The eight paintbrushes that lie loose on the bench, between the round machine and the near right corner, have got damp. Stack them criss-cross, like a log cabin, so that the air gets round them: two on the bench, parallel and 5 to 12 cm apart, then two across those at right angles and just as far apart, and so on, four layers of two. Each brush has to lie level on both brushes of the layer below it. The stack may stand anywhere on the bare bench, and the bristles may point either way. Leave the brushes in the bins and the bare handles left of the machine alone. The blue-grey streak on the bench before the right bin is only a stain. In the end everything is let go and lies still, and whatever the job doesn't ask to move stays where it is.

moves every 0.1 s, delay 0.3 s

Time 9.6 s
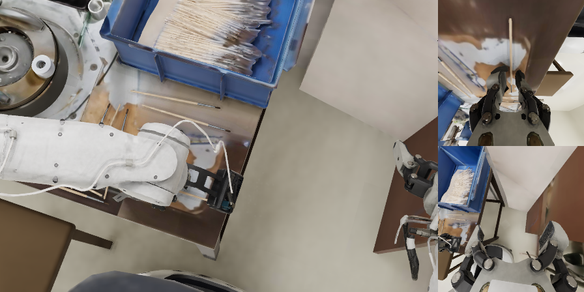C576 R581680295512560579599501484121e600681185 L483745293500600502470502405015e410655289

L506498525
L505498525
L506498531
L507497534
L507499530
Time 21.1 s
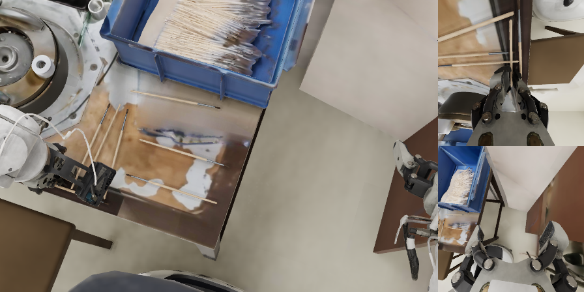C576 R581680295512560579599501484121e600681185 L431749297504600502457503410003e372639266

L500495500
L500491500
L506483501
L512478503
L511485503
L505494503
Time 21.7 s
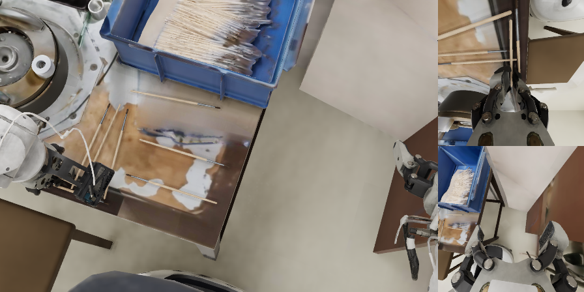C576 R581680295512560579599501484121e600681185 L431746297503600501458502409003e371638265

L501498501
L501498501
L501499501
L501499502
hold
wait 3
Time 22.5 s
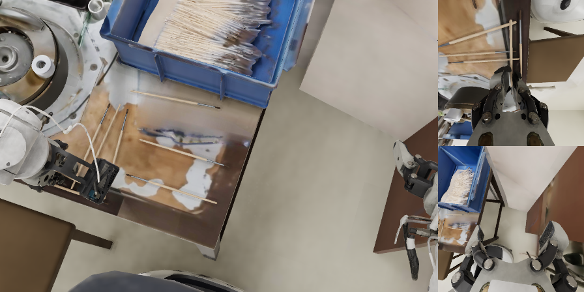C576 R581680295512560579599501484121e600681185 L434742297504600502457503410003e372638266

L509500501500509500498
L518500502501517500498
L524500502501520500498
L523500502500520500498
L523500502500520500498
L523500503501519500498
L523500502501519500498
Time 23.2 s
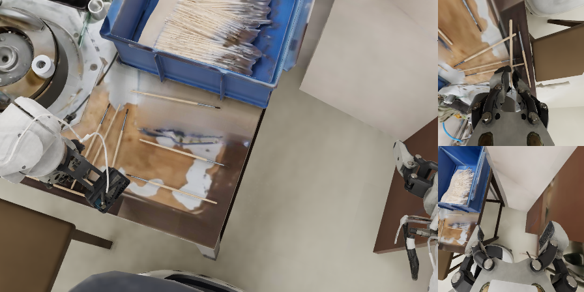C576 R581680295512560579599501484121e600681185 L442743298504600501434503425003e376640271

L523500502500520500498e519496519
L523500502500520500498e523489522
L520500503501520501498
L520500503501520501498
L521500502500520501498
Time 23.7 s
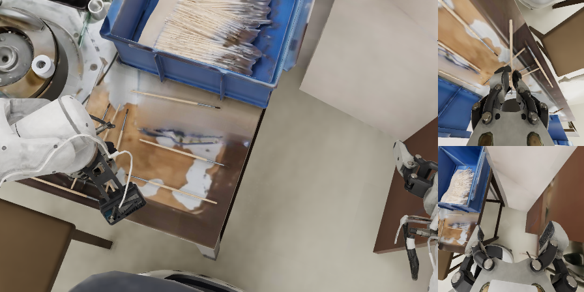C576 R581680295512560579599501484121e600681185 L454742300505600501412505452003e385640279

L521500502500520501498
L520501502500520501498e532481518
L520501502501520501498e535478518
L519500505502520501498
L519501504501519501498
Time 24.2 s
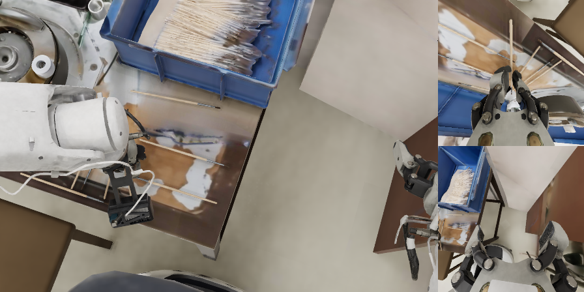C576 R581680295512560579599501484121e600681185 L465743300505600499401505487003e397635288

L517502503500517501498
L511502502500512501498e528484507
L507506502501509501498e525486505
L503508503501509501498
L503508501500508501498
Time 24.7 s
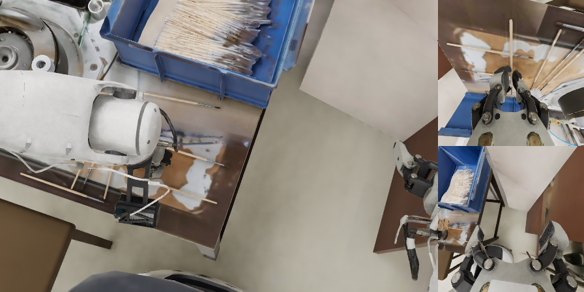C576 R581680295512560579599501484121e600681185 L475743302504600499402504518003e412628294

L502507501500506501498
L502505500500505500498
L499506499
L498507499e508498501
L498507499e509498501
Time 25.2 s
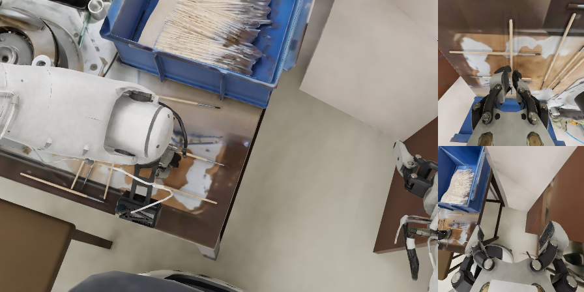C576 R581680295512560579599501484121e600681185 L478746303504600500405504530003e420625296

L498506501
L498504500500500501514
L498503499500500501514
L498502499500500501511
L498502499
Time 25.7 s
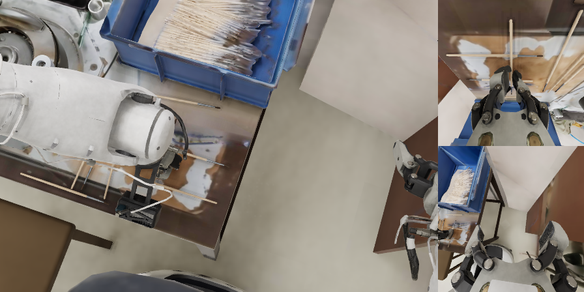C576 R581680295512560579599501484121e600681185 L478748303504600500405504531005e422625296

L498502499
L498501499
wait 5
L492487502
L484474504
L475479510501501499500
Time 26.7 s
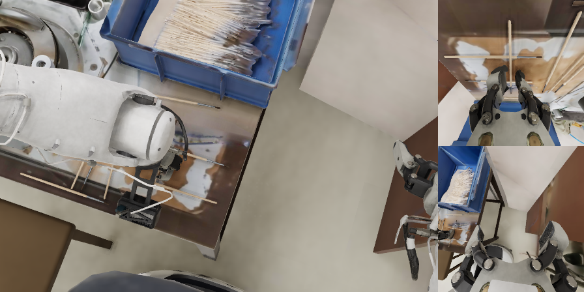C576 R581680295512560579599501484121e600681185 L477748303503600500405503531015e421624296

L469491512
L463498511500501500500
L477498507
L477499507
L472499509500501500500
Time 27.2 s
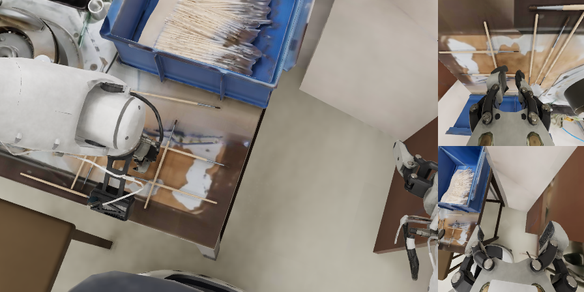C576 R581680295512560579599501484121e600681185 L464742306504600500406503533015e412618293

L468500510
L472501509500501500500
L476503508
L478503508
L487502505
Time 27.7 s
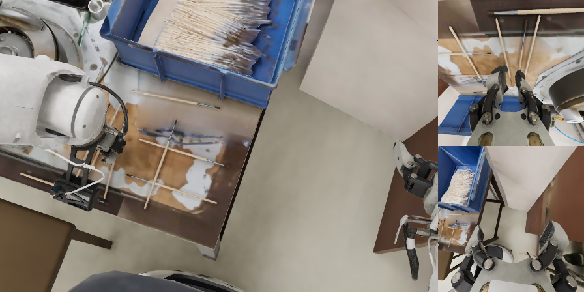C576 R581680295512560579599501484121e600681185 L451742310504600500406503535015e405616290

L493506504
L497509503
L497510501
L498508501
L498507501
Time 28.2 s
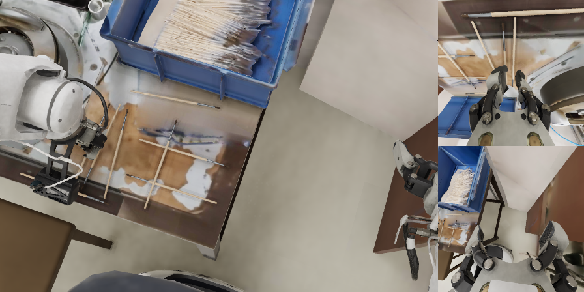C576 R581680295512560579599501484121e600681185 L445745312503600500406503534015e402616289

L499506501
L500506501
L501506501
L502505501
L502503501
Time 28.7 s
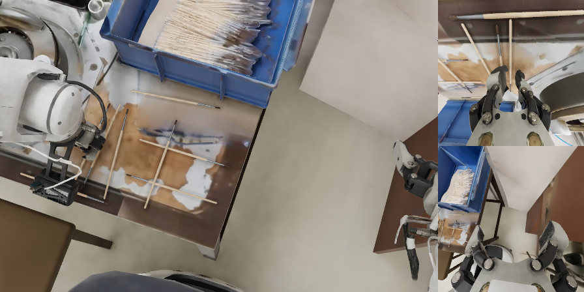C576 R581680295512560579599501484121e600681185 L444748312503600500406503534015e402619290

L502501501
L502500501
L502500501
L502500501
hold
